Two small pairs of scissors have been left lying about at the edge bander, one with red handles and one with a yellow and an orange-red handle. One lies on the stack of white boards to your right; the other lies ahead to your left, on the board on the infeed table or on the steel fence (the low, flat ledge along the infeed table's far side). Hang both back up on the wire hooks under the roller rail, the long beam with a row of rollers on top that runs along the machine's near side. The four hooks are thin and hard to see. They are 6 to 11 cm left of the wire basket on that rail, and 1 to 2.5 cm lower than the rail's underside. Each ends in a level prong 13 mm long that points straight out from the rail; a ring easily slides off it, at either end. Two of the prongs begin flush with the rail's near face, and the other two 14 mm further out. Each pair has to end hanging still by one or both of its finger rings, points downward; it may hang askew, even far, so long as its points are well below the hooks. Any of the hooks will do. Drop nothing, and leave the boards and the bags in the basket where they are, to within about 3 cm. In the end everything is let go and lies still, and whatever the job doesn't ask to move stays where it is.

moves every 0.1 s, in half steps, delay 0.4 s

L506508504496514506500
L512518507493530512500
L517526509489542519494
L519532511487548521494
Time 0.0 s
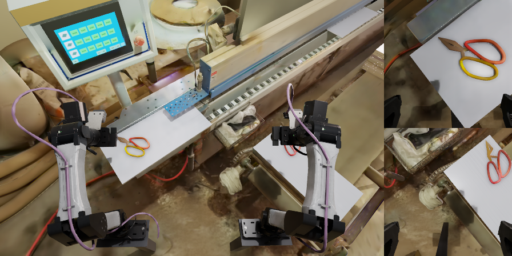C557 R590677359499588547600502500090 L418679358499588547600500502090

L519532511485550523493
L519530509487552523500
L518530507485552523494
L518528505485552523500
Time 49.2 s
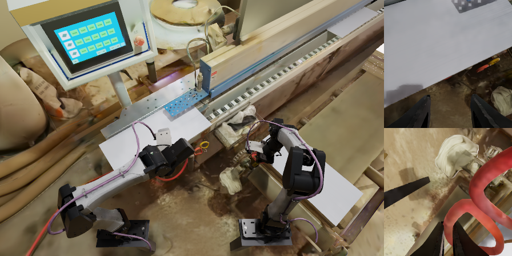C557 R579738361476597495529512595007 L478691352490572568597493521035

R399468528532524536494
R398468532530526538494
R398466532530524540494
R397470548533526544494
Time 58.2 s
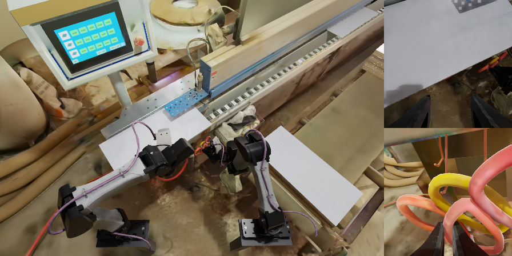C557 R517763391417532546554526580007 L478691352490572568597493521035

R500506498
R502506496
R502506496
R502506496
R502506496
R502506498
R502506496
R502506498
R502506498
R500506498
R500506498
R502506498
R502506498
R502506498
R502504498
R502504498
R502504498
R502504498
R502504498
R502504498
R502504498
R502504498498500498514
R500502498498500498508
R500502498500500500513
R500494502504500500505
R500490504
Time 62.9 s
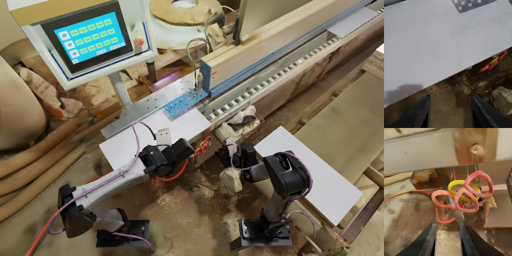C557 R533737375434546559573522565021 L478691352490572568597493521036

R500508494494502500500
R498504496
hold
hold
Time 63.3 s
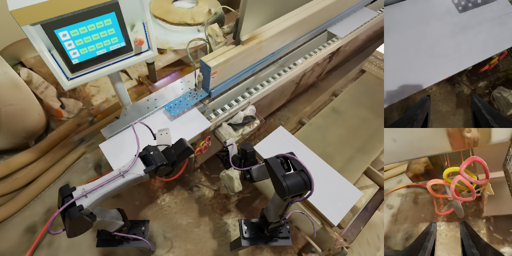C557 R535741373437552558576525560021 L478691352490572568597493521036

hold
hold
hold
hold
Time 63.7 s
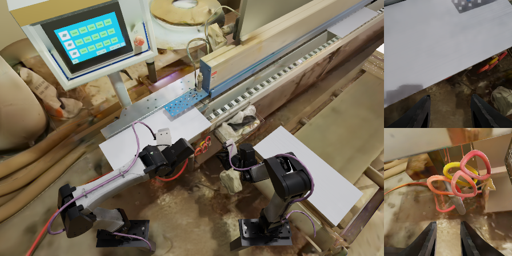C557 R535742373438553557576526559021 L478691352490572568597493521036

hold
hold
hold
hold
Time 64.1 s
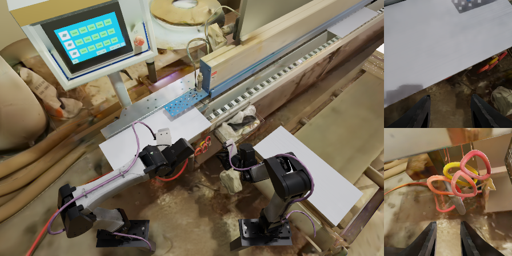C557 R535742373438553557576526559021 L478691352490572568597493521036

hold
hold
hold
hold
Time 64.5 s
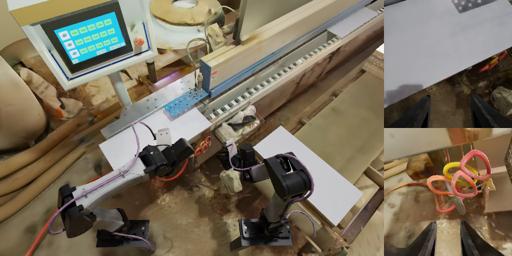C557 R535742373438553557576526559021 L478691352490572568597493521036

done
